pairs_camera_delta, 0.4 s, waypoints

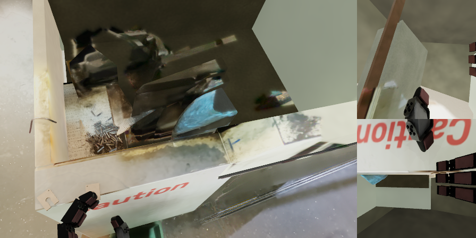R -192 250 673, -51 -10 85, -45 -81 -37, 60, tips -27 90 163, -23 151 177, -28 175 155, -26 195 128. L -678 342 409, -30 -38 88, 7 91 42, 122, tips -34 -91 164, 69 -223 214, 64 -250 188, 61 -267 155. Camera 700, 14 -49 -86

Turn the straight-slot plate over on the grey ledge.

R: position x=+1 y=-1 z=-5 rotation rx=-3.7 ry=+0.3 rz=-0.6 grip=-1 thumb thumb_x=+0 thumb_y=+0 thumb_z=+0 index index_x=+1 index_y=+0 index_z=+0 middle middle_x=+0 middle_y=+0 middle_z=+0 ring ring_x=+0 ring_y=+0 ring_z=+0 | L: thumb thumb_x=+0 thumb_y=+0 thumb_z=+0 index index_x=-1 index_y=+0 index_z=+0 middle middle_x=-1 middle_y=+0 middle_z=+0 ring ring_x=+0 ring_y=+0 ring_z=+0
